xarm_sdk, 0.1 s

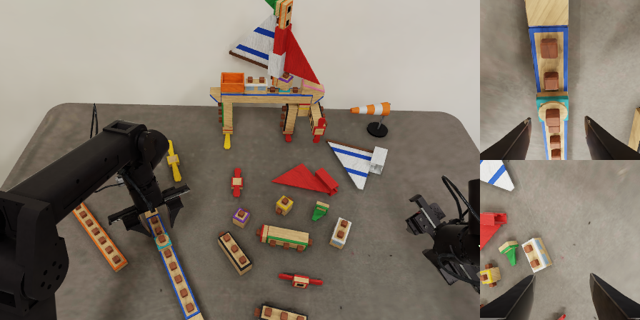R 274 -320 182, 48 2 -87, -74 -53 -42, 44. L 342 184 78, -21 -13 -97, 47 -88 2, 45. Camera 6 11 716, 65 0 -76, 2 -100 1
right.set_servo_cartesian([274.3, -320.1, 181.8, -154.4, -14.0, -61.0])
right.set_gripper_position(426)
left.set_servo_cartesian([341.7, 184.4, 77.9, 178.8, 14.4, 28.0])
left.set_gripper_position(433)

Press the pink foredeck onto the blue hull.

right.set_servo_cartesian([274.4, -320.2, 181.6, -154.4, -13.9, -61.0])
right.set_gripper_position(436)
left.set_servo_cartesian([352.2, 191.9, 87.7, 177.8, 13.3, 20.7])
left.set_gripper_position(436)
